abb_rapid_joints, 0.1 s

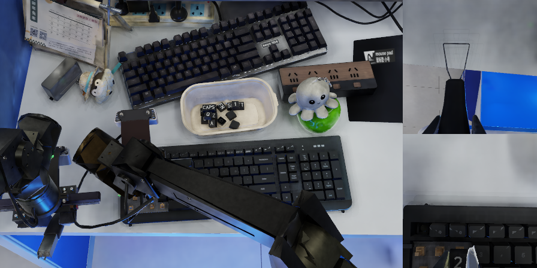R joints 59 141 126 -56 26 51, 343 131 49, 49 1 -87, 5 -100 2, 14. L joints -7 84 59 -68 0 -11, 223 272 83, -11 0 -99, 7 -100 0, 24. Camera 4 4 878, 43 3 -90, 0 -100 -3
T_ROB_R: MoveAbsJ [59.0,141.3,126.4,-56.3,26.4,51.5], vmax, fine, tool0;
T_ROB_R: g_MoveTo 14.2;
T_ROB_L: MoveAbsJ [-7.2,84.2,59.4,-68.5,0.3,-11.3], vmax, fine, tool0;
T_ROB_L: g_MoveTo 23.7;

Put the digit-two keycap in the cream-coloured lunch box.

T_ROB_R: MoveAbsJ [57.9,139.8,125.8,-56.9,25.5,50.3], vmax, fine, tool0;
T_ROB_R: g_MoveTo 10.1;
T_ROB_L: g_MoveTo 0.0;
